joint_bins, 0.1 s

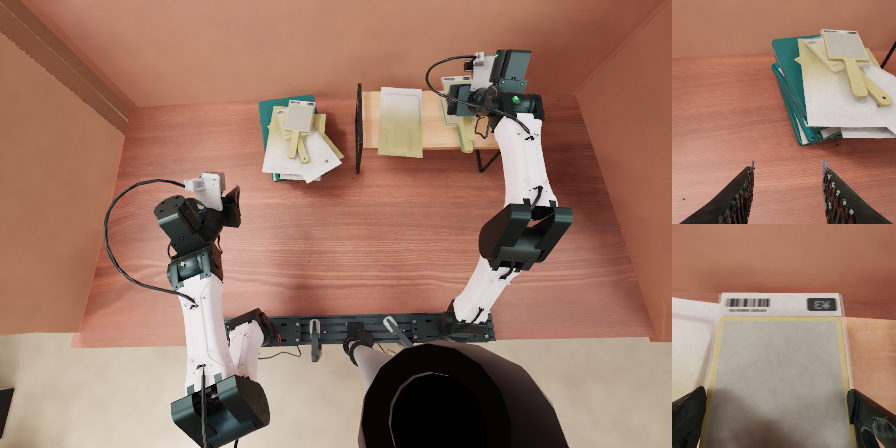R joints -6 119 115 -41 -8 -6, 564 -290 246, 71 6 -70, 6 -100 -2, 74. L joints 21 57 41 -15 27 14, 327 299 231, 87 -14 -47, -15 -99 2, 40. Camera 16 35 900, 31 1 -95, -2 -100 -2

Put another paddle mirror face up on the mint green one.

128 128 128 128 128 128 93 128 129 129 127 128 128 110
